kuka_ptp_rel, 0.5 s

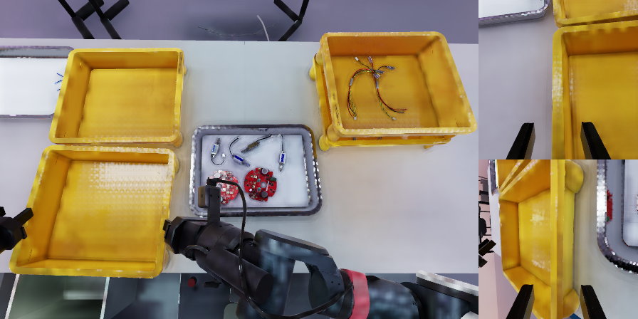R joints -19 -19 68 -116 4 48 -5, 127 146 100, 27 71 -65, -1 -67 -74, 45. L joints 31 98 -37 -108 -78 42 -69, 152 513 104, 65 7 -76, -2 -99 -11, 44. Camera 130 17 611, 29 -1 -96, 1 -100 1

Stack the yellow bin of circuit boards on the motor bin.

R: PTP_REL {A1 -0.43, A2 2.63, A3 0.06, A4 4.44, A5 1.19, A6 -2.34, A7 0.40}
R: GRIP(45.4)
L: PTP_REL {A1 -3.06, A2 -3.41, A3 0.58, A4 2.43, A5 -0.12, A6 -3.96, A7 1.30}
L: GRIP(45.3)
